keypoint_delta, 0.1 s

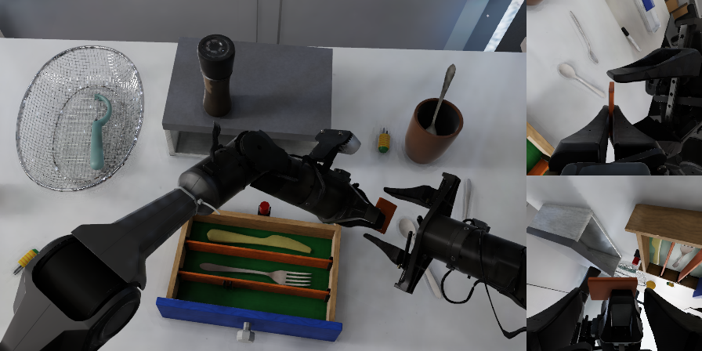R 191 701 325, -66 49 56, -40 40 -82, 65. L 178 709 325, 83 54 -11, 40 -72 -56, 4. Camera 861, 2 87 48, 100 -3 0

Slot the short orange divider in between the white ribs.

R509494493503499503498502496 L500495503500502507504495502
